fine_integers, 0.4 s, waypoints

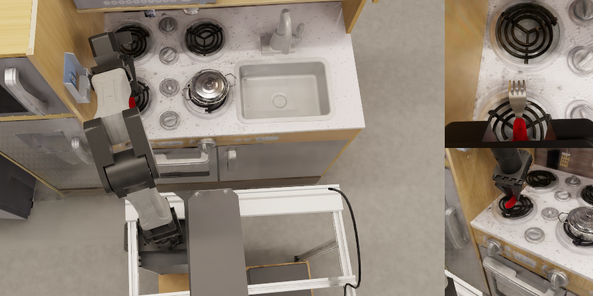R 360 86 47, 45 4 -89, 11 -99 1, 16. Camera -141 -126 1128, 30 -2 -95, -6 -100 0
35962,8598,4705,-30365,-1803,-7309,1603

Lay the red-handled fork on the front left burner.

36236,8893,3084,-30327,-1689,-7425,0
